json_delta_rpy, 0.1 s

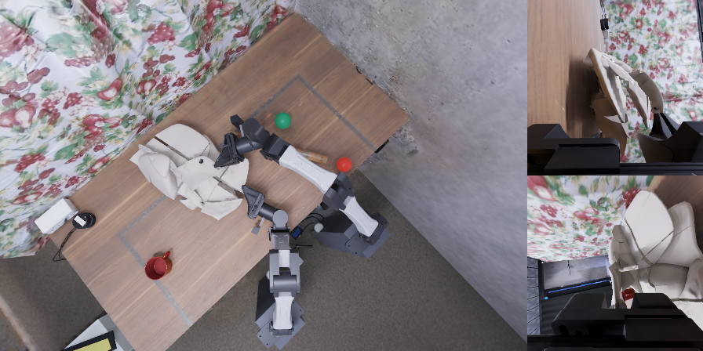R 582 15 218, 48 83 -28, -18 -22 -96, 9. L 475 -6 82, 93 36 2, -2 -2 100, 74. Camera 312 47 1230, 13 -12 -98, -69 -73 0

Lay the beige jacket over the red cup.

{"right": {"grip": 0.00}, "left": {"position": {"x": 5.6, "y": -4.6, "z": 1.1}, "rotation": {"roll": -0.1, "pitch": 0.1, "yaw": -0.4}}}
